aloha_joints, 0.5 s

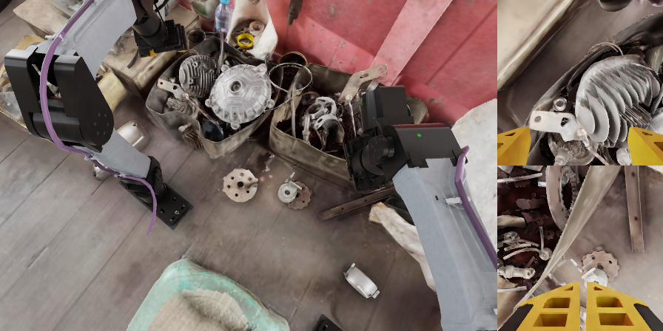R joints 41 103 96 -68 7 85, 309 -68 224, 28 7 -96, -66 -70 -25, 0. L joints 30 85 74 -55 -2 -16, 297 490 223, 34 24 -91, 71 -69 8, 64. Camera -9 -28 772, 30 24 -92, 62 -78 0
[0.525, 1.487, 1.300, -0.963, -0.032, -0.280, 0.69, 0.715, 1.791, 1.673, -1.183, 0.130, 1.476, 0.00]

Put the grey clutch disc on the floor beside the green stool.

[0.545, 1.481, 1.297, -0.958, -0.026, -0.256, 0.69, 0.690, 1.838, 1.722, -1.193, 0.128, 1.467, 0.00]
